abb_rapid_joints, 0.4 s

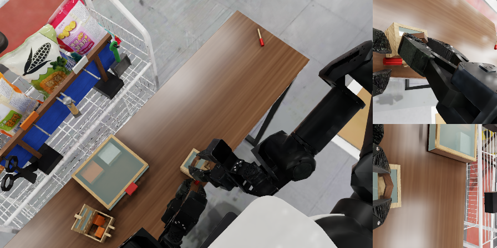R joints 126 -112 -66 -134 -76 -12 -63, 331 -187 68, 70 7 -71, 10 -99 0, 37. L joints -55 34 -101 -116 43 30 14, 287 -138 52, 25 -73 -64, -97 -12 -23, 23. Camera 169 43 1054, 24 -29 -93, -76 -65 0
T_ROB_R: MoveAbsJ [126.4,-112.0,-65.5,-133.6,-76.0,-12.5,-62.9], vmax, fine, tool0;
T_ROB_R: g_MoveTo 36.6;
T_ROB_L: MoveAbsJ [-55.1,33.5,-100.6,-116.3,43.4,30.5,14.3], vmax, fine, tool0;
T_ROB_L: g_MoveTo 23.4;

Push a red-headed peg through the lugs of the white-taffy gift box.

T_ROB_R: g_MoveTo 0.0;
T_ROB_L: MoveAbsJ [-55.4,36.3,-101.4,-117.6,42.4,29.2,13.6], vmax, fine, tool0;
T_ROB_L: g_MoveTo 21.8;
